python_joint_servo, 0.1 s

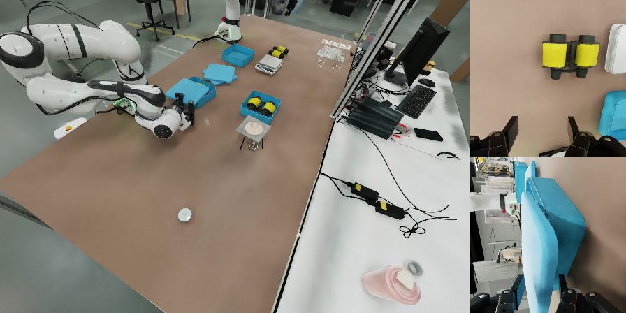R joints -115 78 56 -152 -34 111 -22, 197 -421 64, -41 86 -29, 13 -26 -96, 46. L joints 3 -8 15 -133 -6 108 22, 403 627 242, -22 -23 -95, -1 -97 24, 62. Camera 828 -1101 776, -23 55 -80, 88 46 7
right.servo_j([-1.999, 1.365, 0.973, -2.654, -0.588, 1.934, -0.381])
right.gripper.move(0.046)
left.servo_j([0.047, -0.146, 0.254, -2.314, -0.101, 1.893, 0.380])
left.gripper.move(0.062)

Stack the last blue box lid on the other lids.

right.servo_j([-2.006, 1.360, 0.984, -2.659, -0.579, 1.928, -0.379])
right.gripper.move(0.039)
